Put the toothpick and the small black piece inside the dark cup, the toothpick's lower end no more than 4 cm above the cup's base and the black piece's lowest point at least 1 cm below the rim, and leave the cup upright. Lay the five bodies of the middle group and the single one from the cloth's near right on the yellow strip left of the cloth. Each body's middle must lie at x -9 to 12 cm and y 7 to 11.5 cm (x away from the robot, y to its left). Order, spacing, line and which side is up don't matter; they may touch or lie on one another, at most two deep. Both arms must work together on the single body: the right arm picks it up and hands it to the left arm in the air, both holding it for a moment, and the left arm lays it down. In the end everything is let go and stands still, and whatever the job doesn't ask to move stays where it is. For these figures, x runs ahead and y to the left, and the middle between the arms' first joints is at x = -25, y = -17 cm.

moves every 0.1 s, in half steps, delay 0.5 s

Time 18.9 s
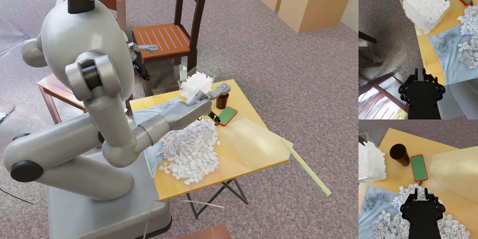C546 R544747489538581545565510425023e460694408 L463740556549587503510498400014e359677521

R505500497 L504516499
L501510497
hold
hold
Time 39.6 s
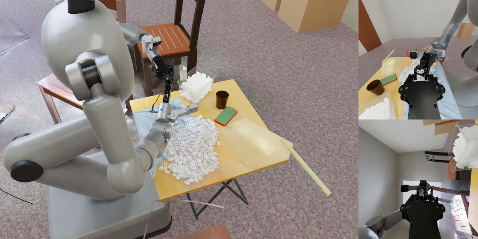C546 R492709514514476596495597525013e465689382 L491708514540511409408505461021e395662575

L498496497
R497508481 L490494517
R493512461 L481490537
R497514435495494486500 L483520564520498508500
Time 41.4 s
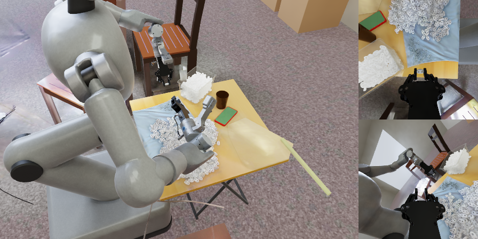C546 R499708478470502595560578517022e481665358 L486740543518587454406500465020e400653580

R525482454492486464500 L496544505
R512490475497492481500 L497522507500500500509
R507492493500498493500 L497508507500500500509
L498502508503498501507
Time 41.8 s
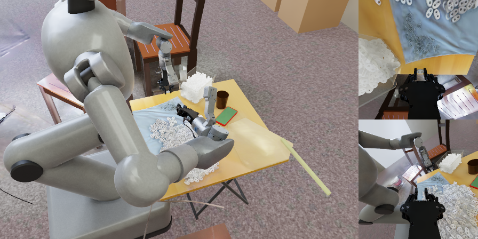C546 R506704462459529586585547524022e484652351 L488757547504599485406498466020e412663575

L498502508
L500502507
L499502506
L501502504
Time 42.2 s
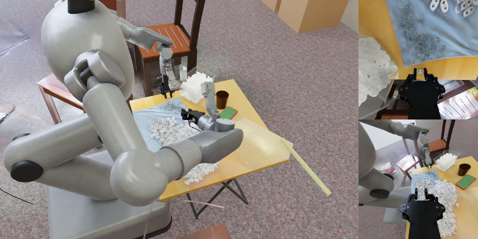C546 R510702455459541582591530530022e484645348 L488763547503599485406498466025e413666573

hold
hold
hold
hold
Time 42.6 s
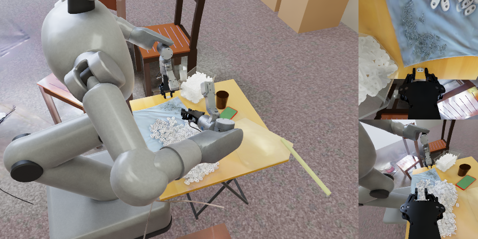C546 R510701455459541582591530530022e484645348 L487764547503599486406498465029e413666573

L500474493499498498500
L500448486499496498500
L502450443496472498492
L506464402494450495492
L501486366491444494494
L497498360489444495500
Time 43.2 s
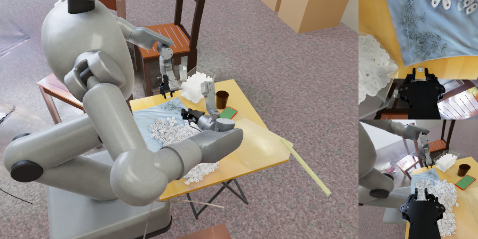C546 R510701455459541582591530530022e484645348 L487763547503599486406498465029e413666573

L496508370488450496500
L494514384488456496500
L491516409493472500500e440602301
L487514412492478503500e458574323
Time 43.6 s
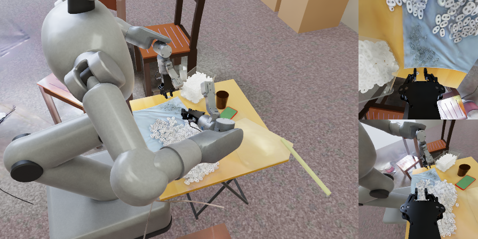C546 R510701455459541582591530530022e484645348 L489755535510599487419500442022e410670570

L482514435493484504500e472542381
L485508460492492506500e487514449
L497502495
hold
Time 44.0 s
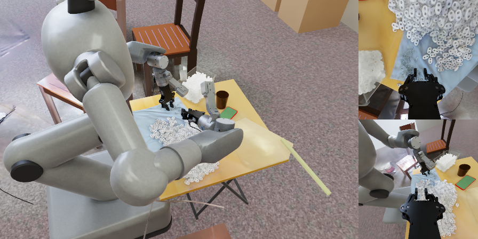C546 R510701455459541582591530530022e484645348 L491755515519597487438502422021e404686551

hold
hold
L501516504499490496500
L499534506498484494500
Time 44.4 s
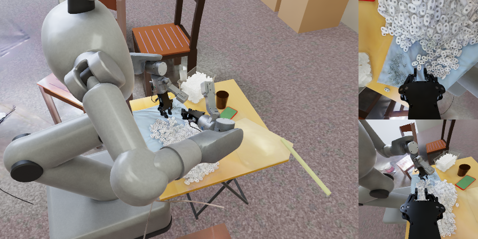C546 R510701455459541582591530530022e484645348 L489757506518597485444498417021e400694532

L488540493494488499500
Re500500500 L491522494e492502481
L496516498
L498510501
L497506499
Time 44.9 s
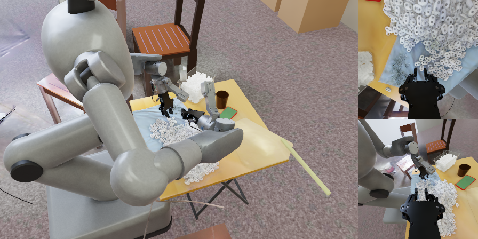C546 R510701455459541582591530530022e484645348 L490758507521597487446500416021e399694530

L499504498500500500486
Re500500500 L499504498500502500486e500500500
L498504497498502501491
hold
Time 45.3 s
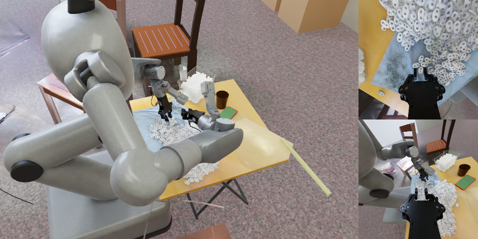C546 R510701455459541582591530530022e484645348 L489763507522596486451498413021e396695524

hold
hold
L498502501501500502505
hold
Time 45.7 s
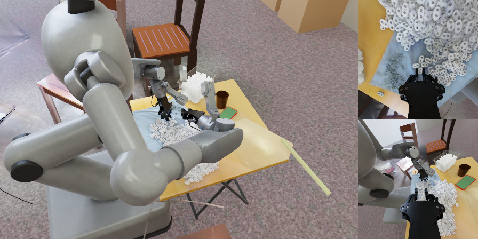C546 R510701455459541582591530530022e484645348 L489764506522596485451498413011e396695524

hold
hold
hold
L498478508
L496454515
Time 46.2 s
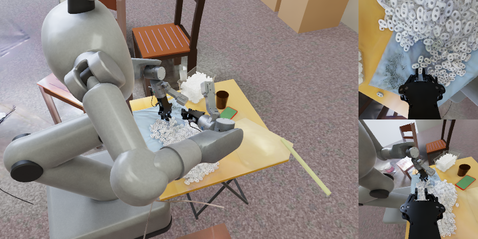C546 R510701455459541582591530530022e484645348 L489764506521597485450497413011e396695524

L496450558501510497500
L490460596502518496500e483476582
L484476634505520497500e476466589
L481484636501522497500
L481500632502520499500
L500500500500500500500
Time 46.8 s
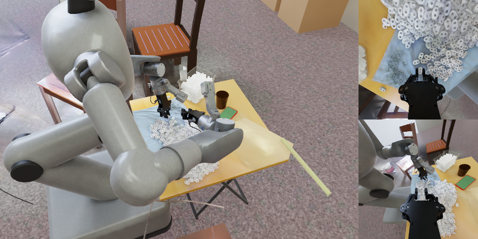C546 R510701455459541582591530530022e484645348 L487759508520597484449496414010e396694529

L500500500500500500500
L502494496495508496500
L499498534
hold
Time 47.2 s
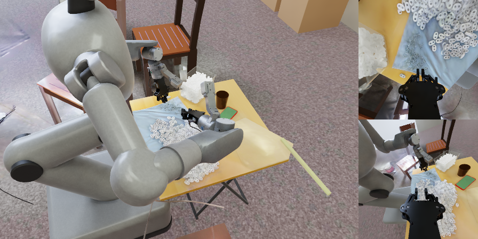C546 R510701455459541582591530530022e484645348 L484756532519596481436497423006e392688544

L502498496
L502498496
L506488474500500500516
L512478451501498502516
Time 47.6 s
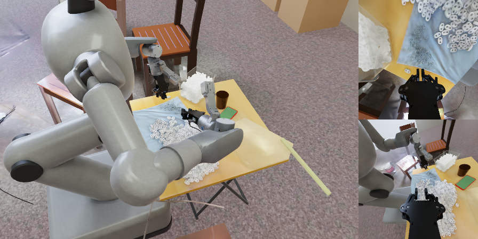C546 R510701455459541582591530530022e484645348 L483756536518597481435498424006e391687547

L521474421504494507511
L525474405508488509500e566508508
L529494403507490507500e558528453
L527518419507492507500
L515528419499492506500
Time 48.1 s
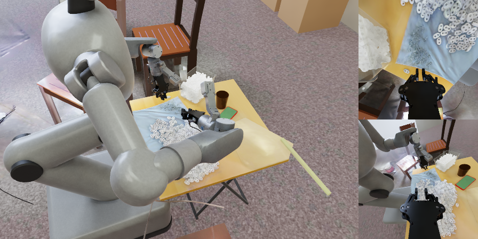C546 R510701455459541582591530530022e484645348 L483755533518597482436498423015e393687546

L508524437500494507500
L504512466499496506500
L499502481499498506500
L498498497
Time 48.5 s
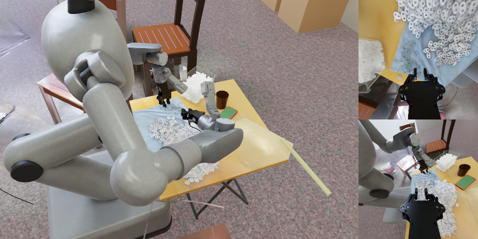C546 R510701455459541582591530530022e484645348 L487753518513599490442500419021e401691542

hold
hold
hold
hold
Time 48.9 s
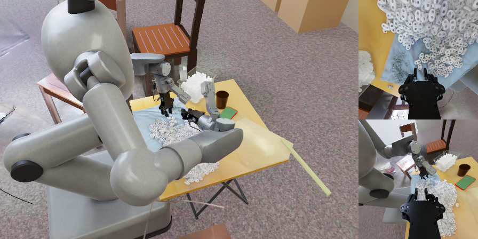C546 R510701455459541582591530530022e484645348 L489757508513599490444499417021e404695529

L500518500501500502500
L501534502
L500534500
L499528498
L499516498
L499504498
L497504499499500503486
L498506501499500503486
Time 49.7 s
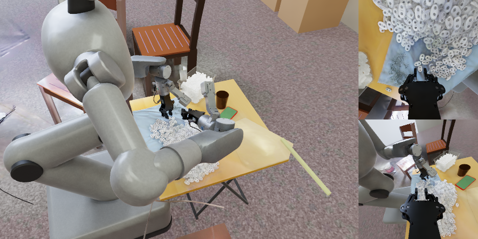C546 R510701455459541582591530530022e484645348 L489762508512599491444499417021e404695527

L499504503500500500491
hold
hold
hold
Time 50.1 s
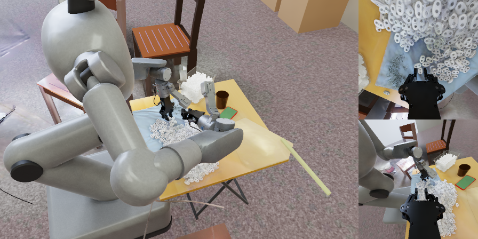C546 R510701455459541582591530530022e484645348 L489764508512599490444499417019e403696524

L500502500500500500505
L497478507
L496456512
L496452558503506498500
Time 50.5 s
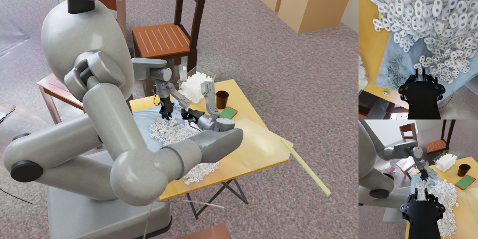C546 R510701455459541582591530530022e484645348 L489764508511599490444498417011e403696525

L489462597503514498500
L482476633504516499500
L482486640504516499500
L481500629503514498500
L478512614502512499500e476458565
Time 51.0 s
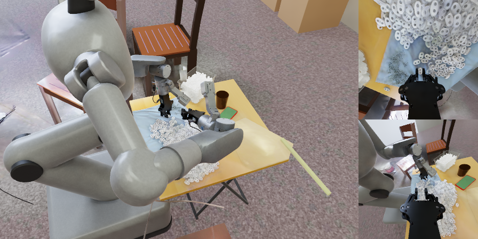C546 R510701455459541582591530530022e484645348 L488760509510599489444496417011e403694530

L482526587503506501500e487464555
L487532577506504501500
L495532535
L500530517
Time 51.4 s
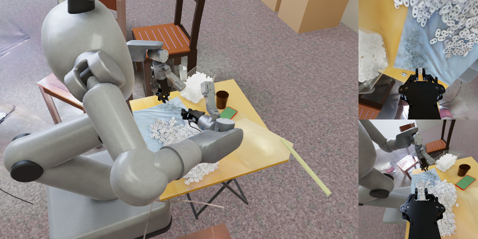C546 R510701455459541582591530530022e484645348 L485756532510599488435497424011e399688547

L501518502500500500514e506492513
L502504496500500500512e504490517
L502498506503502501509
L501500504
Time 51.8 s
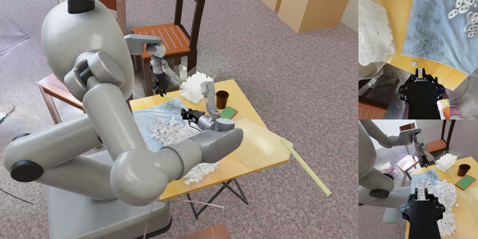C546 R510701455459541582591530530022e484645348 L481761548509599488431498428011e396683555

hold
hold
hold
hold
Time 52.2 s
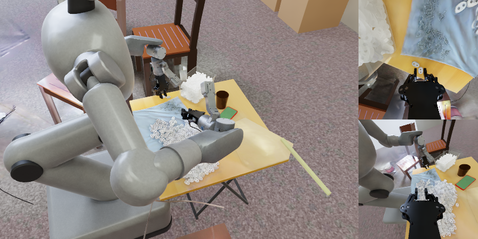C546 R510701455459541582591530530022e484645348 L481764548509599488431498428021e397682556

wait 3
L502476496
L503454491
L517452454503528498500
L528464423507556500500e555472542
L536474400508570502500e582474539
L542476409512572499500
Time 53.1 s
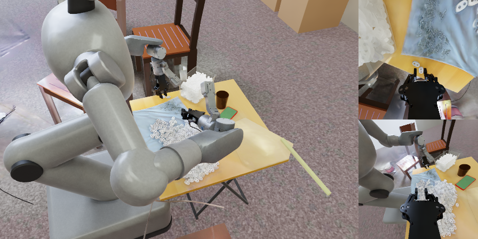C546 R510701455459541582591530530022e484645348 L481764549509599489431498428022e397682557

L544486400510570500500
L542496394508570502500
L539502404506564501500e603486488
L538502416506556501500
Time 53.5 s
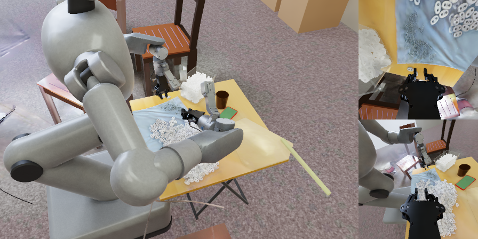C546 R510701455459541582591530530022e484645348 L483758538504599490415499447022e403679561

L532502433504532499500
L524500440501510497500
L511500466e530492491
L503498483e521488503
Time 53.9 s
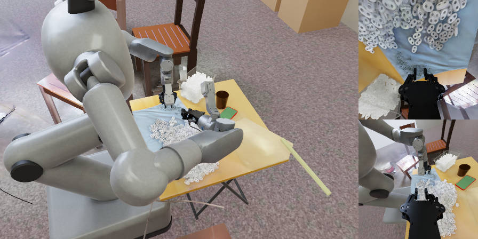C546 R510701455459541582591530530022e484645348 L489757519499600497400499494022e421678561

L506494501
L503496498
L499496496
L499496496
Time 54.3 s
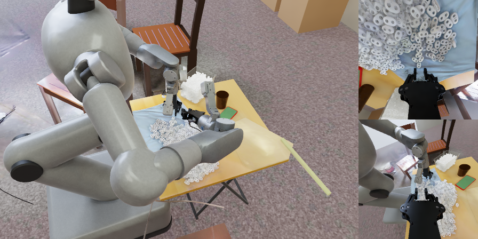C546 R510701455459541582591530530022e484645348 L494758507499600499401499513022e433677558

L499498496
hold
hold
L502516499499508503500
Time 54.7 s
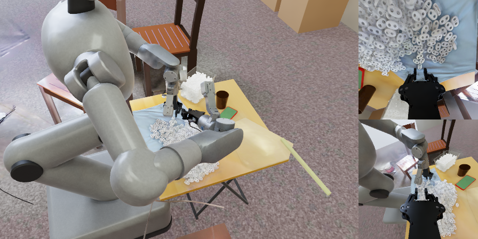C546 R510701455459541582591530530022e484645348 L494758507499600499401499513022e435675558

L502532503499516503500
L502534503500512500500
L500528500e519486504
L498518497e519486504
L504504507
L501504502502500499485
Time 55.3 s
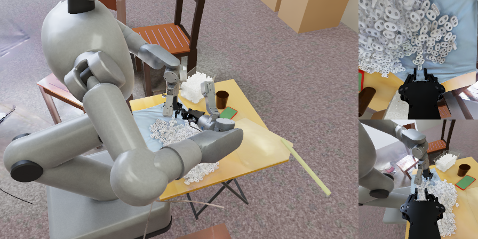C546 R510701455459541582591530530022e484645348 L494760507498600499401499517022e435675558

L501506502502500499485
L500504500500500500490
Le511490502
Le511490502
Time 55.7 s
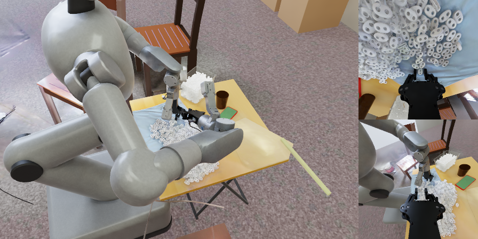C546 R510701455459541582591530530022e484645348 L494764507498600499402499520022e438674558

L501502504
L499502503501500502505
hold
hold
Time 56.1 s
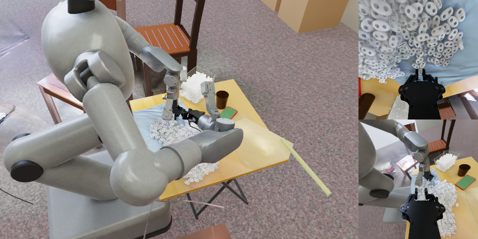C546 R510701455459541582591530530022e484645348 L495765507499600499402499520011e438674558

hold
hold
hold
L496478505
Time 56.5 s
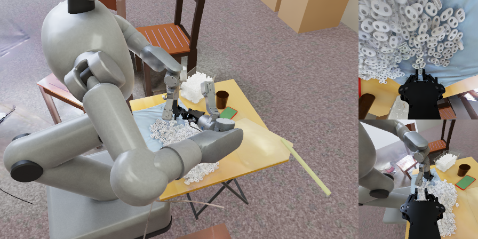C546 R510701455459541582591530530022e484645348 L495765507499600499402499520011e439673558

L494456509
L483452546
L469458579e459444571
L454476611e442436578
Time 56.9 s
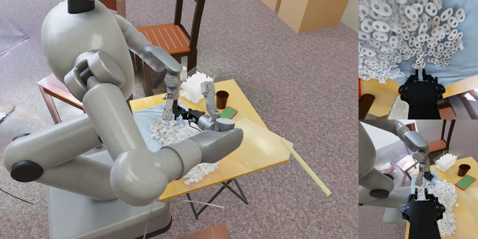C546 R510701455459541582591530530022e484645348 L495765507498600499402498520011e439672559

L455484620
L453500609
L456510595
L465524570
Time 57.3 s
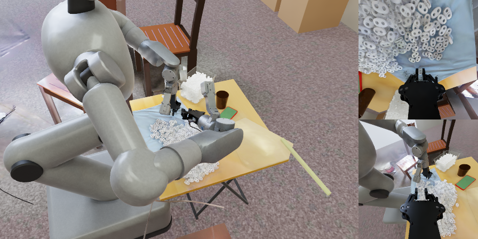C546 R510701455459541582591530530022e484645348 L492759509498600499402498521011e437670563

L474532554
L486534526
L492532510
L499518498500500500514
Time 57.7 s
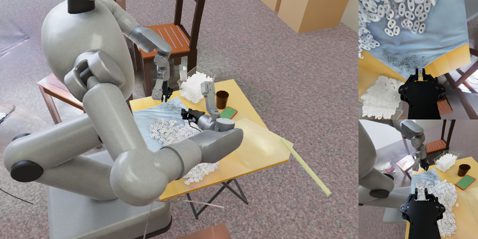C546 R510701455459541582591530530022e484645348 L482757533498600499402498521011e424659576

L499504496499500498510
L502498496499500498506
hold
hold
